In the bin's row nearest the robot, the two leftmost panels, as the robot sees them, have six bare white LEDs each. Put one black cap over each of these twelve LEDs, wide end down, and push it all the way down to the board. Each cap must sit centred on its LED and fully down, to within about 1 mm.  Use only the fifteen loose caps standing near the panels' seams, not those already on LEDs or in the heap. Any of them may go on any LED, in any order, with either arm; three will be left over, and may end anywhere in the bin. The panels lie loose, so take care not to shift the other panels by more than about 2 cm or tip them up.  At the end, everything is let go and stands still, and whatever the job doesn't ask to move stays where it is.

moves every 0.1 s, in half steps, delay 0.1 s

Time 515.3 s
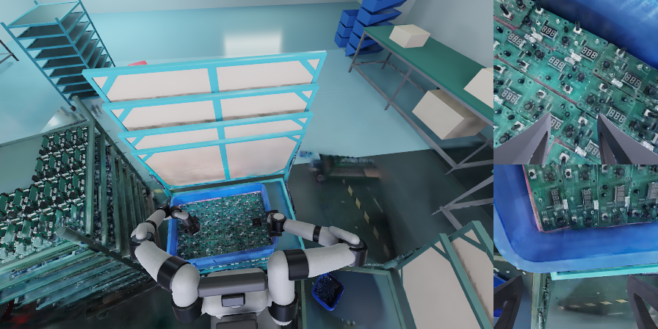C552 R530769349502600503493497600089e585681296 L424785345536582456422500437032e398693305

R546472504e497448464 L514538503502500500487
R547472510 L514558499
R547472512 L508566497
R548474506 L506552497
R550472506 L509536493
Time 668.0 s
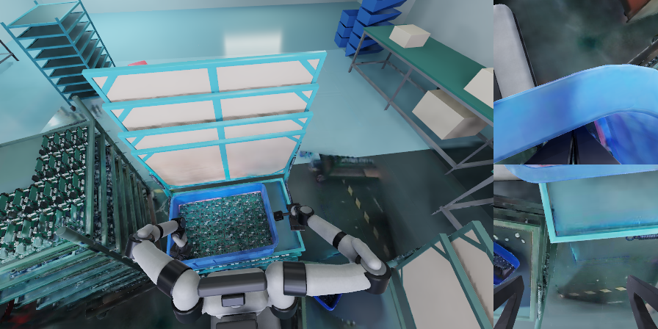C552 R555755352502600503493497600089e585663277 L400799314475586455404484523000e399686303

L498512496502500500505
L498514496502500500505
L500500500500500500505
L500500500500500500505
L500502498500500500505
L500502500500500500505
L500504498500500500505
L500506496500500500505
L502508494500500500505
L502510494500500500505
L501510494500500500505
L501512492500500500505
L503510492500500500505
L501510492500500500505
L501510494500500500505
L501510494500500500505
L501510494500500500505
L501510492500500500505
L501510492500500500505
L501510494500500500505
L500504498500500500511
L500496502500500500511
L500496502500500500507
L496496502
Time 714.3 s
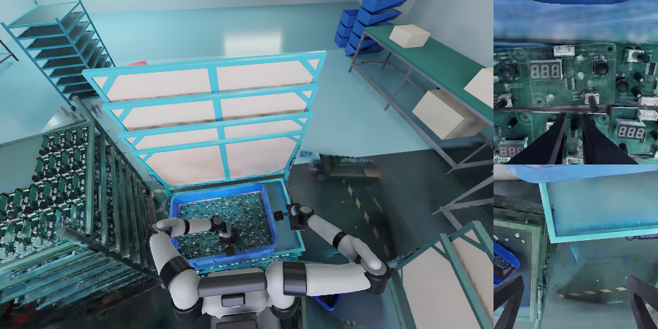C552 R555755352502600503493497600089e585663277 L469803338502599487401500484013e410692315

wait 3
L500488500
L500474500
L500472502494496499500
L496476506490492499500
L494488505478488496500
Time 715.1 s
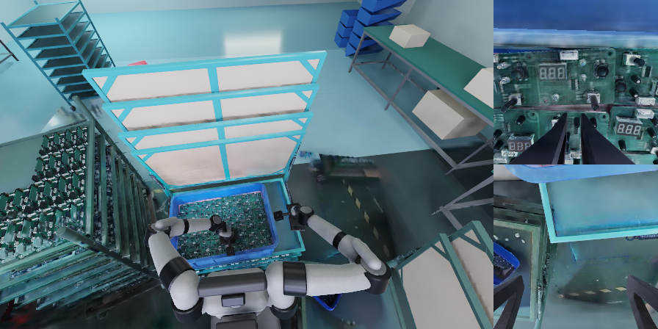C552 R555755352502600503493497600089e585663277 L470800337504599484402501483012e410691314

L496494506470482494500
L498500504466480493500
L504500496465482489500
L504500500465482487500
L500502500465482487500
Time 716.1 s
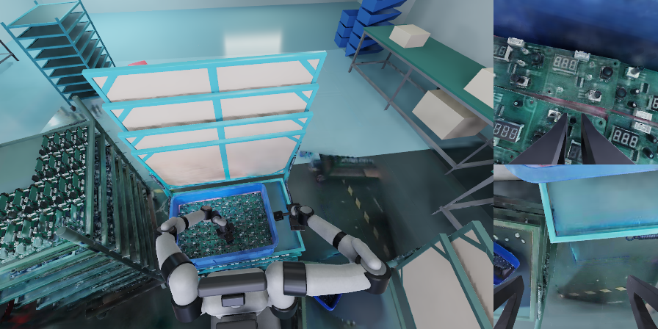C552 R555755352502600503493497600089e585663277 L469800339523583449409500459012e412703317

hold
hold
L504496500
L504496500
hold
hold
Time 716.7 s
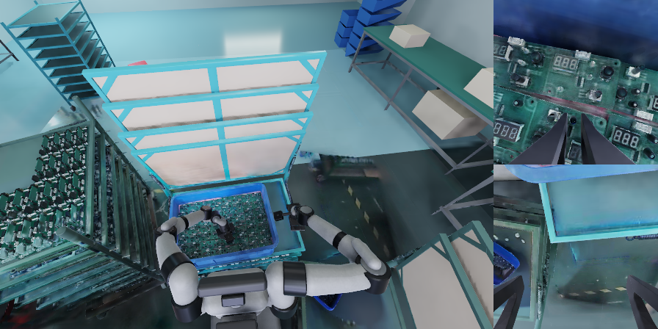C552 R555755352502600503493497600089e585663277 L469800339523583449409500459012e412703317

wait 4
L500502502
L500504504
L500508504
L498508502
L498508500
L498510500
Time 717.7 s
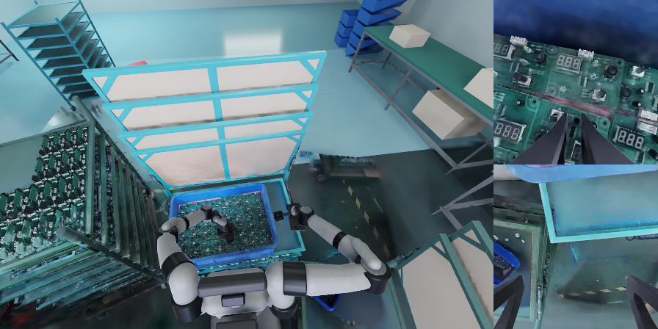C552 R555755352502600503493497600089e585663277 L469801339524582449409501459012e413704317

L496508502
L498504502
L498502502
L498502502
hold
L498502502
hold
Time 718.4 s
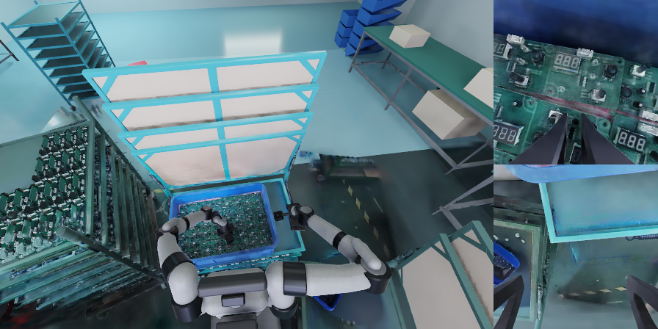C552 R555755352502600503493497600089e585663277 L469802339523582449409501459012e413705317

hold
L498502502502500502494
L498500500502500500494
L502500502
hold
hold
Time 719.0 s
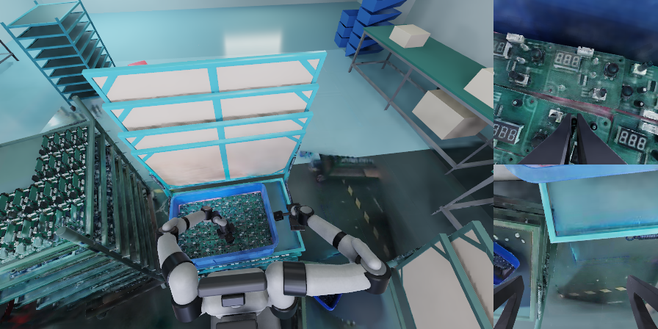C552 R555755352502600503493497600089e585663277 L469802340523583449409501460005e413705317

hold
L496488500500500502506
L496476498
L492472495498502500500
L481480490498506502500
L458488472498510502500
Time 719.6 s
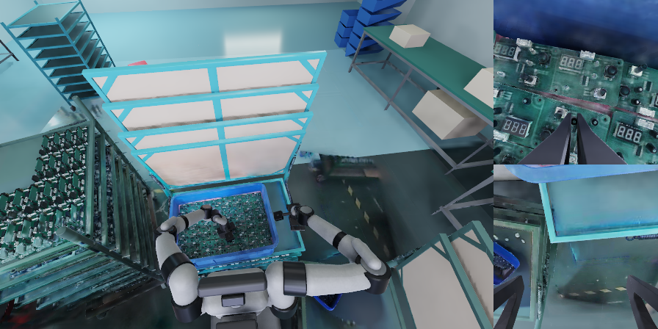C552 R555755352502600503493497600089e585663277 L469799340523583450408501460005e412702316

L441492461498514502500
L444498469498510502500
L448498472498508502500
L445494465500512500500
L443494461498512500500
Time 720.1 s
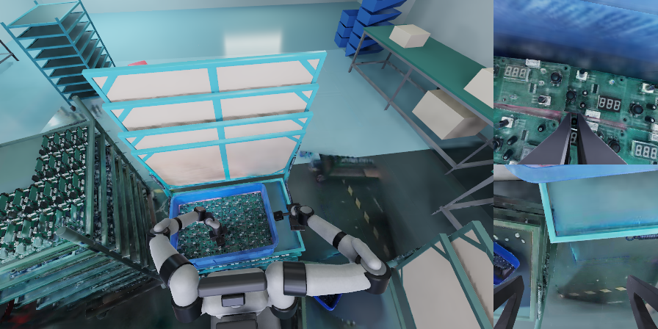C552 R555755352502600503493497600089e585663277 L457797333517583447405499468005e407698313

L435496464498510502500
L439496465500510500500
L447496465500510500500
L464496477498506500500
L473496482498506500500
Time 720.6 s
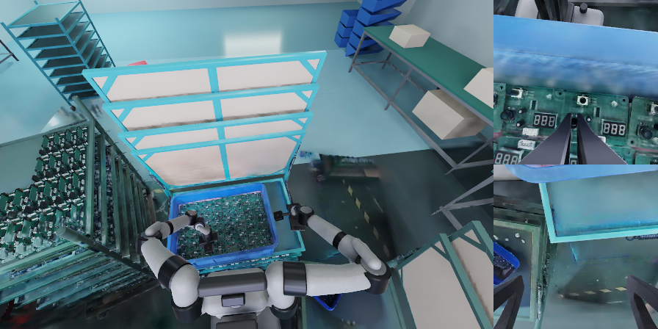C552 R555755352502600503493497600089e585663277 L443797324512583445403498477005e402695308

L475496482498508500500
L473496482498508500500
L477498484
L481498486500504500500
L485498487
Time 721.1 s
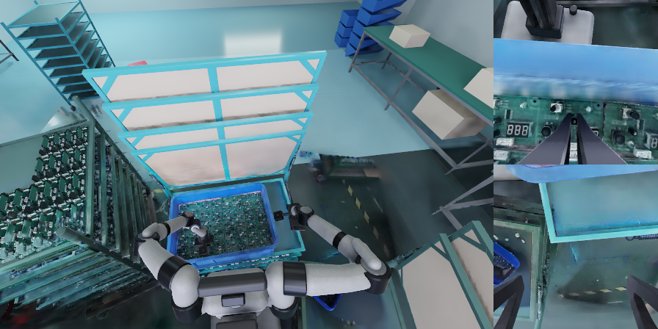C552 R555755352502600503493497600089e585663277 L438797321508583444402497481005e400694307

L489496489498504498500
L493496493
L494502496
L494506496500502500500
L493506493
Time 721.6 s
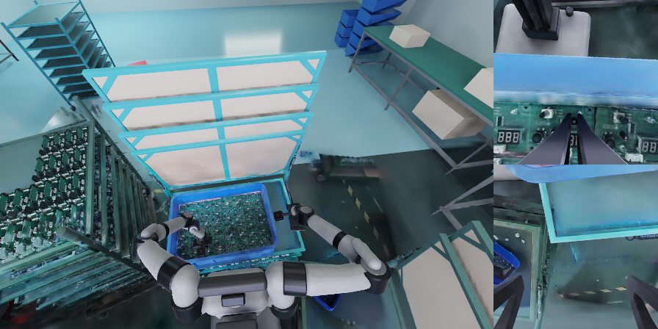C552 R555755352502600503493497600089e585663277 L436797320507583444401498484005e399693306

L497506494
L500506496
L500504496
L501502494
L501502494
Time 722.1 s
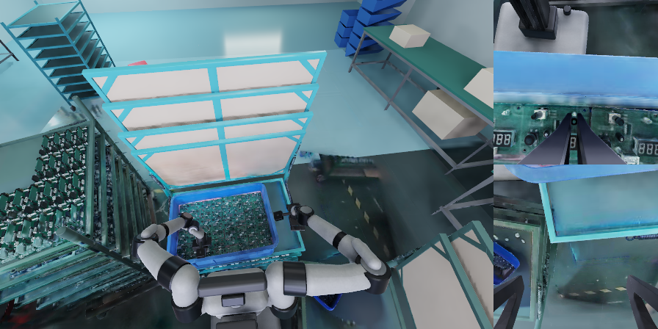C552 R555755352502600503493497600089e585663277 L435798319507583444401497484005e399694306

L502500496
L500500496
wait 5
L502504500
L504508502
L504508502
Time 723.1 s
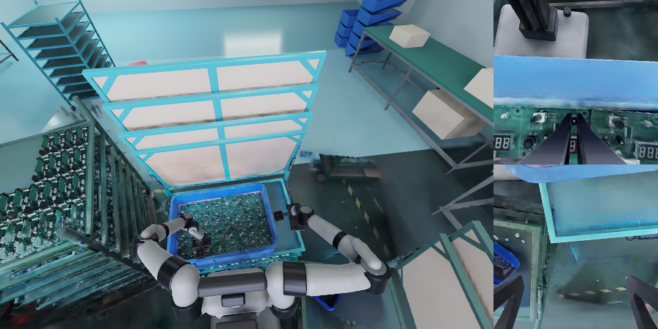C552 R555755352502600503493497600089e585663277 L435798319507582443401497484005e399694306

L502504502
L502500504
L502498504
hold
L502498504
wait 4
L500502500
hold
L500506500
L498506500
L500508500
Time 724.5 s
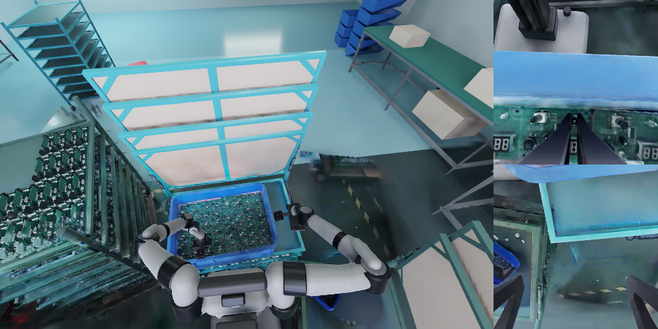C552 R555755352502600503493497600089e585663277 L435799319507582444401497484005e400695306

L498510498
L500510498
L500508496
L502508498
L502508498
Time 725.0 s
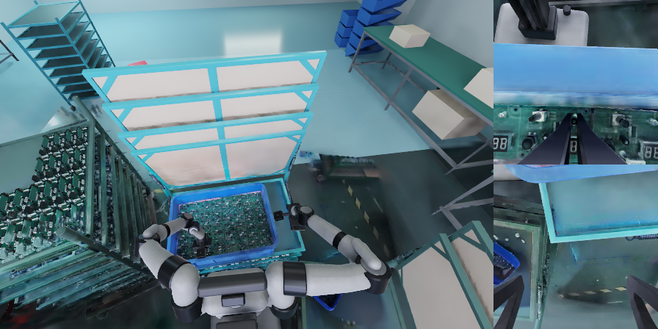C552 R555755352502600503493497600089e585663277 L435800319507582444401498485005e400696307

L502510498
L504512498
L502516496
L500500500
hold
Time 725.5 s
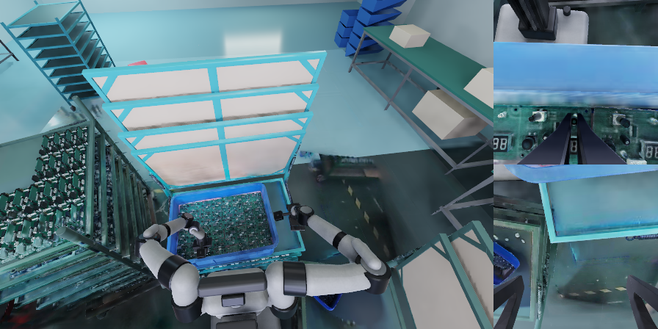C552 R555755352502600503493497600089e585663277 L435800319507582443401498485005e400696307

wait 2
L498494500
L498488498
L498488500
L494496498
L494502496
L496502496
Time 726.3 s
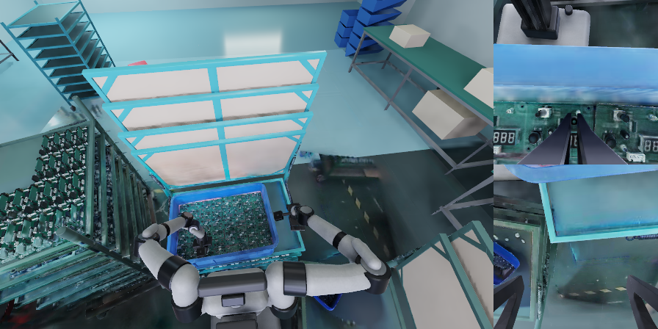C552 R555755352502600503493497600089e585663277 L435798320508583444401499485005e400695307

L496502496
L496500498
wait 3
L500504500
L502508502
L502508500
L502506500
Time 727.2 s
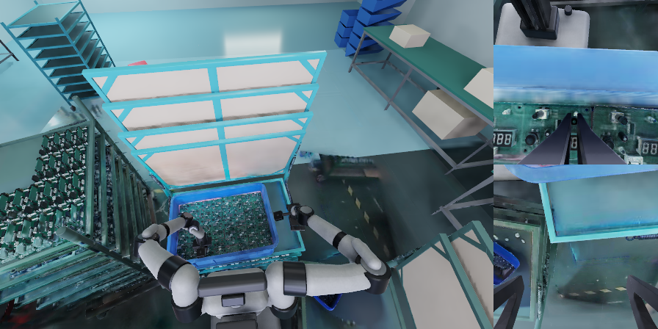C552 R555755352502600503493497600089e585663277 L435799320507582444401498484005e400695306

L502504500
hold
L502504500
L502504500
hold
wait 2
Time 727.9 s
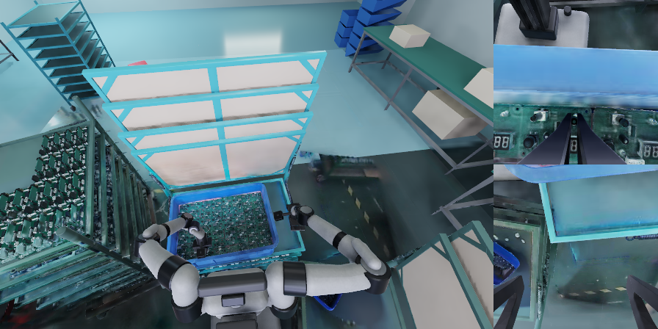C552 R555755352502600503493497600089e585663277 L435799319507582444401497484005e400695307

hold
L500500496
L499500494
L500498496
hold
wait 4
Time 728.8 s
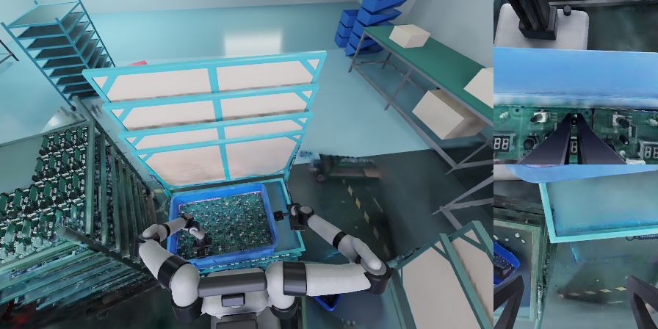C552 R555755352502600503493497600089e585663277 L435799319507582444401498484005e400695307

hold
hold
L500500502
L502498504
L500498504
L500498504
hold
hold
hold
hold
hold
hold
L500500500
L500500498
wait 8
L500502500
L500504500
L500506498
L500508498
L500510498
L502512498
L502512496
L502512496
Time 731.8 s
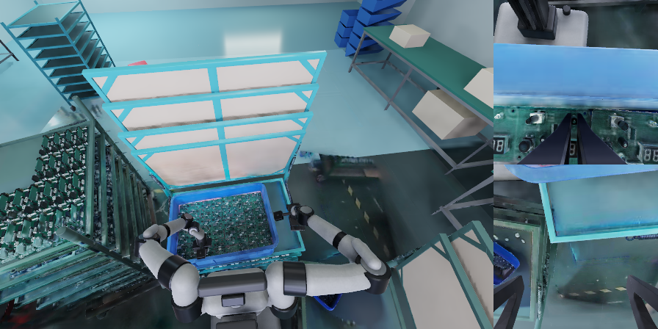C552 R555755352502600503493497600089e585663277 L434801319507582444401497484005e400696307

L500512496
L499514494
L499512494
L499508494
L499506494
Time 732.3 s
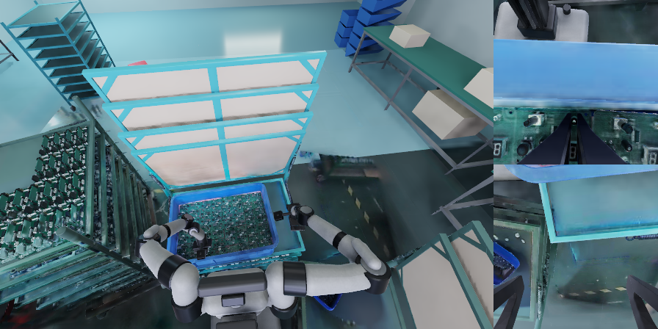C552 R555755352502600503493497600089e585663277 L434802319507582444401498484005e400697307

L498506496
L498506496
L498506496
L498506496
L500506496
L498506496
L497508494
L497512492
L497512492
L497514492
L495516490
L493516489
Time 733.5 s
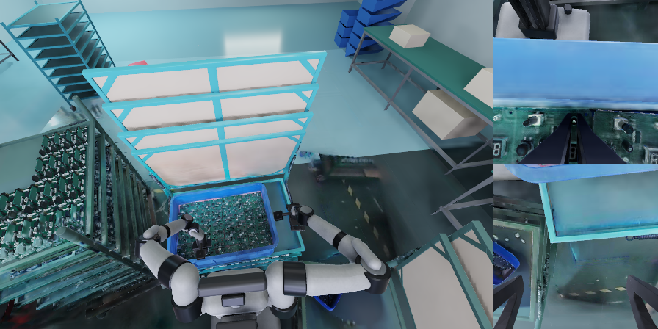C552 R555755352502600503493497600089e585663277 L434802319508583444401499484005e400697306

L493518489
L493518489
L493518489
L493518489
L493516489
L493516489
L493516489
L493518489
L493518489
L496506496498500504514
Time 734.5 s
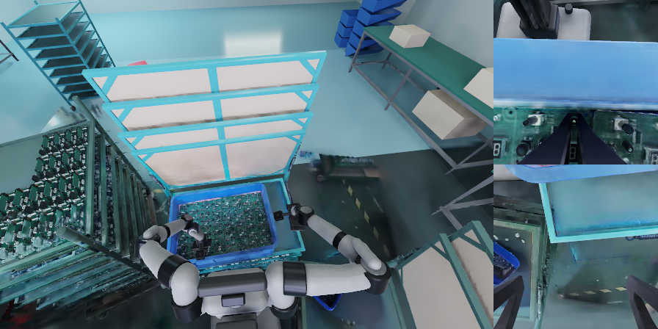C552 R555755352502600503493497600089e585663277 L434802319509583444401500484005e400697306

L502494504498500504506
L502494502
L501496506
L500498504
hold
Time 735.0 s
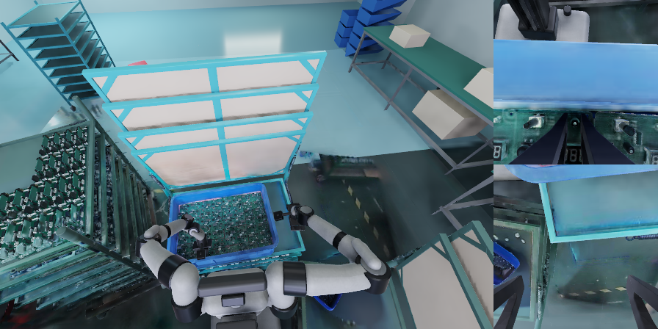C552 R555755352502600503493497600089e585663277 L435802318508582443401498484011e400697307

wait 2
L500486502
L500476500
L505476506502494500500
L505482510502488502500
L522490528502476500500
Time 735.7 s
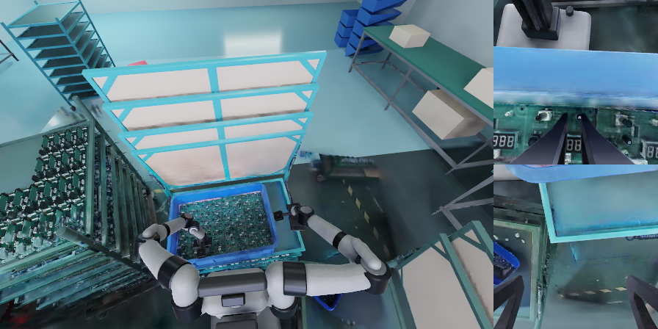C552 R555755352502600503493497600089e585663277 L436799320509582444402498482011e400695307

L540496546502468498500
L533500537502476500500
L537500539502478500500
L546500544502474498500
L541500542502476498500
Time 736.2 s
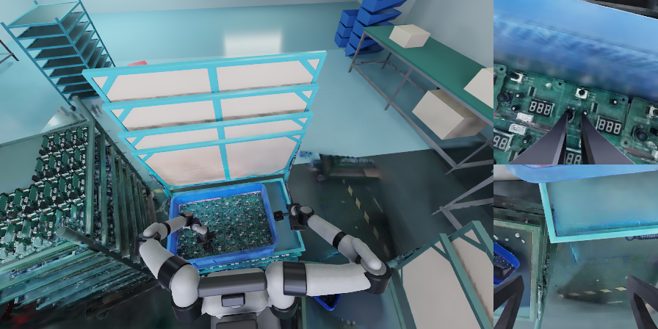C552 R555755352502600503493497600089e585663277 L444798328521583448408498460011e401694308

L543502542500476498500
L546504546500472498500
L543502540500476498500
L545500538500476498500
L548502546500470498500
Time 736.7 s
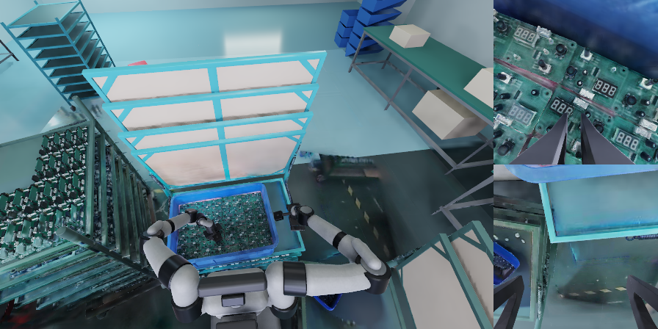C552 R555755352502600503493497600089e585663277 L454798339532583455419499441011e403696310

L545500542502476498500
L549500542502476496500
L552500547500470498500
L549498542502474496500
L549498542502476496500
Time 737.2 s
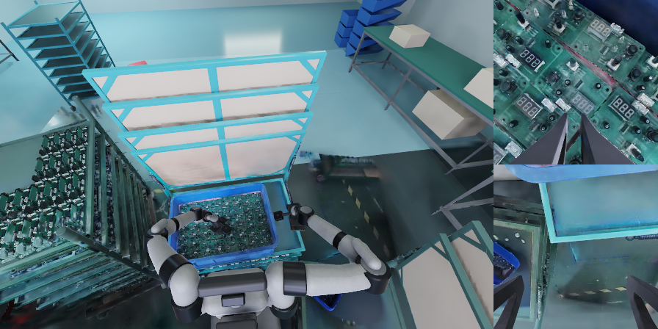C552 R555755352502600503493497600089e585663277 L464798350541584464435499424011e406698313

L545502542500474498500
L547500540500476496500
L541502534502478496500
L528504526502478498500
L522504520500482498500
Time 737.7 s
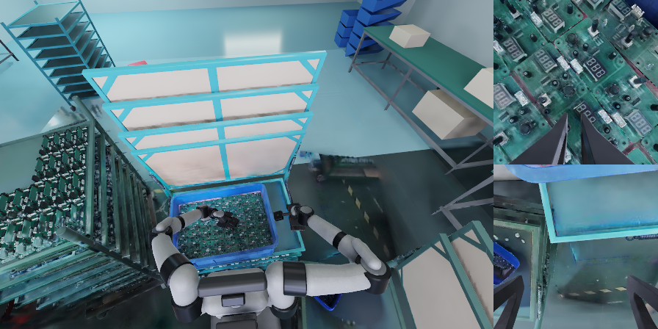C552 R555755352502600503493497600089e585663277 L473798359548584474452500413011e409700315

L523502518500486498500
L523500516500488498500
L515500511502492498500
L509504509502494498500
L509508507500494498500
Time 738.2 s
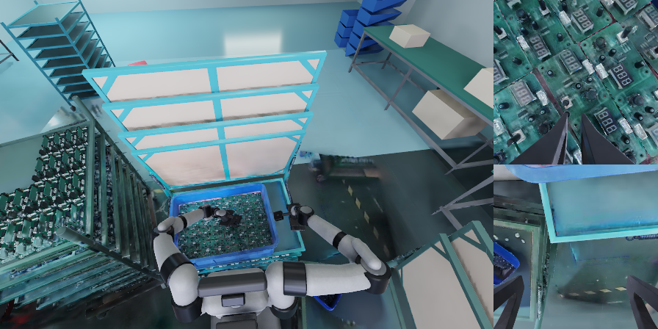C552 R555755352502600503493497600089e585663277 L477798363550584478460500408011e411701316

L510512505500494498500
L508510505500494498500
L502508504
L502508504
L504506504
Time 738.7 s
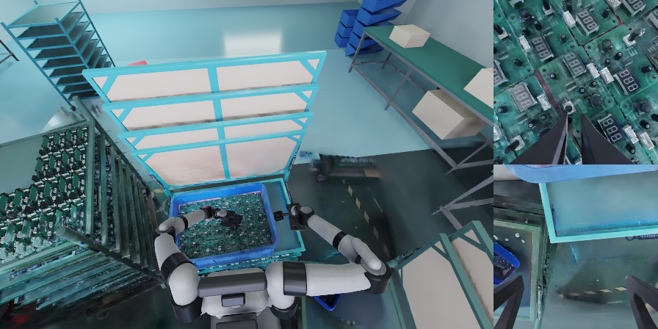C552 R555755352502600503493497600089e585663277 L478800363551583479463500407011e411703316

L504502504
L504500504
L502500504
L504500504
L504500504
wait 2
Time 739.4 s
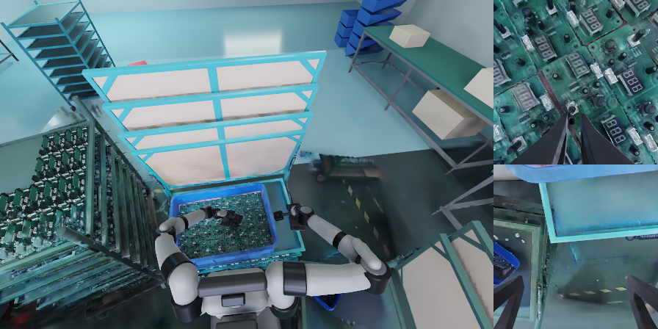C552 R555755352502600503493497600089e585663277 L478800363552583480463500407011e411703316

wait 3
L500504500
L500506502
L500508502
L500506500
L502506498
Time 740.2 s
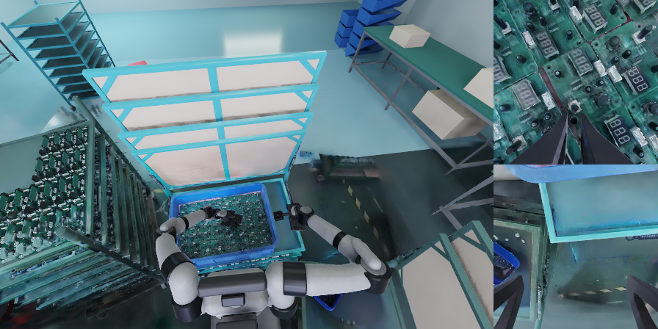C552 R555755352502600503493497600089e585663277 L478802364552583480464500407011e412704316

L500506498
L500504500
hold
hold
hold
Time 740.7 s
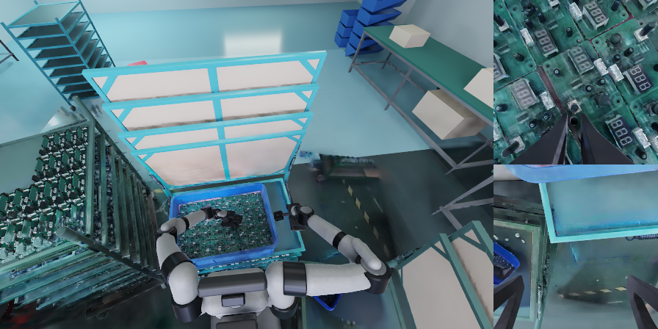C552 R555755352502600503493497600089e585663277 L478803364552583480464500407011e412705316

hold
hold
hold
hold
L500500498500502500494
L500500498500500500494
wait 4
L498494498500500500506
L496488496498500502500
L498488498
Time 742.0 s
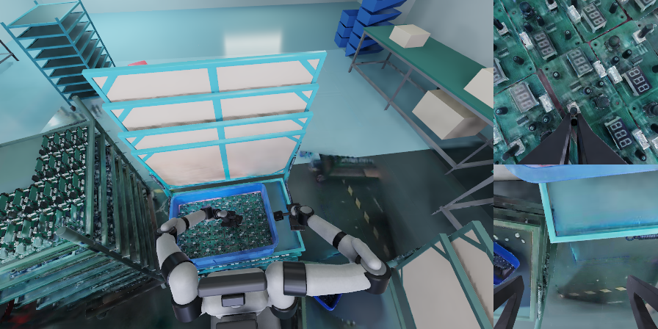C552 R555755352502600503493497600089e585663277 L479802364552583480463501407006e412705316

L496492502
L496498498
L496500496
L496500496
hold
hold
